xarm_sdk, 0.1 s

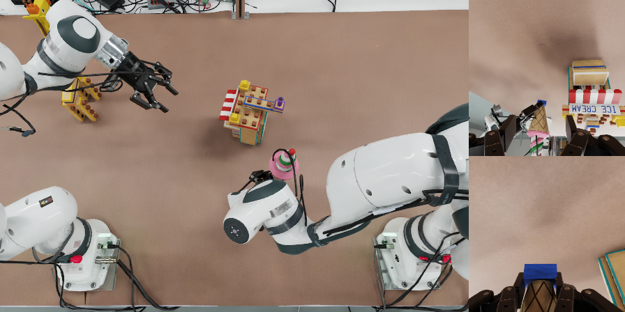R 192 -104 85, 58 -38 -72, 59 81 4, 40. L 382 226 260, -32 -66 -68, 92 -39 -6, 63. Camera -89 23 1038, 35 1 -94, 0 -100 -1
right.set_servo_cartesian([191.5, -104.3, 85.3, 176.7, 43.9, 141.6])
right.set_gripper_position(377)
left.set_servo_cartesian([381.7, 226.3, 260.1, -175.2, 47.2, 70.4])
left.set_gripper_position(602)

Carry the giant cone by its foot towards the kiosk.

right.set_servo_cartesian([197.4, -57.4, 79.2, 179.4, 44.8, 146.5])
right.set_gripper_position(0)
left.set_servo_cartesian([364.8, 223.6, 237.0, -179.9, 46.1, 67.1])
left.set_gripper_position(598)
